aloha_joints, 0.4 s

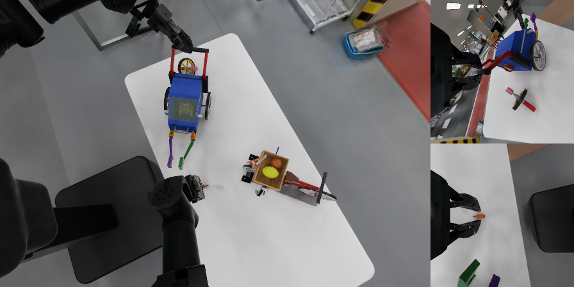R joints -95 -25 136 -102 20 8 45, 408 -109 24, 17 -3 -98, 14 99 0, 27. L joints -53 55 -36 -63 -129 -51 52, 586 356 216, 46 -67 -59, 48 74 -47, 16. Camera 449 -166 899, 10 22 -97, 91 -42 0
[-0.917, 0.954, -0.633, -1.104, -2.245, -0.887, 0.913, 0.17, -1.663, -0.436, 2.379, -1.787, 0.341, 0.143, 0.781, 0.29]

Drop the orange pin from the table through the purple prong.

[-0.917, 0.954, -0.633, -1.104, -2.245, -0.887, 0.913, 0.00, -1.644, -0.421, 2.381, -1.758, 0.347, 0.137, 0.767, 0.31]
